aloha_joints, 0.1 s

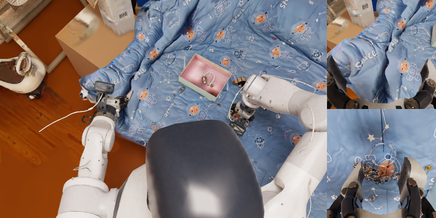R joints 20 -60 -69 -85 -92 -37 -32, 391 -266 46, -18 11 -98, 55 84 -1, 58. L joints 111 -80 -89 -121 78 -2 -27, 459 247 195, 95 -13 -28, -13 -99 0, 126. Camera -5 43 1239, 34 1 -94, 4 -100 0
[1.942, -1.389, -1.560, -2.120, 1.360, -0.039, -0.475, 1.00, 0.341, -1.040, -1.199, -1.487, -1.602, -0.637, -0.552, 0.46]

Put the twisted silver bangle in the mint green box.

[1.942, -1.389, -1.560, -2.120, 1.360, -0.039, -0.475, 1.00, 0.326, -1.043, -1.198, -1.476, -1.600, -0.626, -0.548, 0.47]
